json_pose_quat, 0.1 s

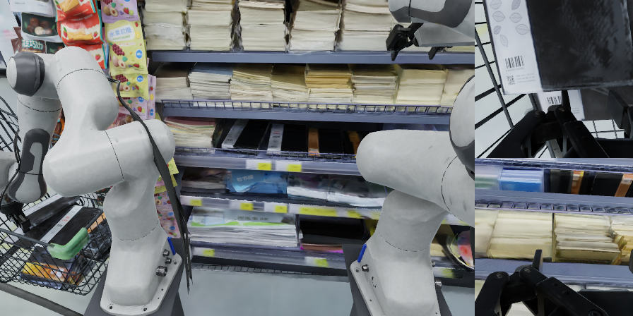R 352 -367 420, 51 -2 -86, 0 100 -2, 88. L 237 878 -140, 10 16 -98, -52 -83 -19, 44. Camera -527 -11 732, 81 10 -58, 9 -100 -5
{"right": {"position": [0.352, -0.367, 0.420], "rotation": [0.266, -0.002, 0.964, -0.009], "gripper": 0.088}, "left": {"position": [0.237, 0.878, -0.140], "rotation": [0.093, -0.956, 0.275, -0.026], "gripper": 0.044}}

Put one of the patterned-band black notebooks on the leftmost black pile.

{"left": {"position": [0.262, 0.864, -0.130], "rotation": [0.129, -0.955, 0.258, -0.064], "gripper": 0.039}}
